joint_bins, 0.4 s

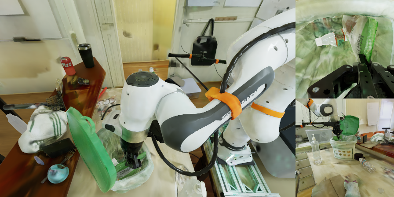R joints -6 -6 25 -124 8 131 -14, 533 209 222, 17 13 -98, -48 88 4, 5. Camera 455 408 727, 2 -73 -68, -100 -3 0

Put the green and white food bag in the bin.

128 128 128 128 128 128 128 9
